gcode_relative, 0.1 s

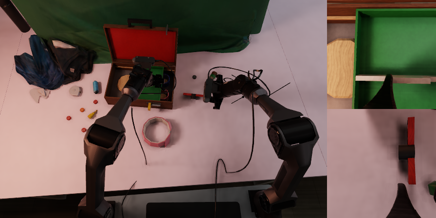R 445 -151 59, 34 40 -85, 94 -19 29, 39. L 515 105 87, 45 -6 -89, -15 -99 -1, 65. Camera -2 56 903, 42 -1 -91, -7 -100 -2

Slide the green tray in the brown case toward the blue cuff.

T1 G91 G1 X0.0 Y0.0 Z0.0 A0.0 B0.0 C0.0 S39.2
T2 G91 G1 X-1.3 Y-6.1 Z0.0 A0.0 B0.0 C0.0 S66.0
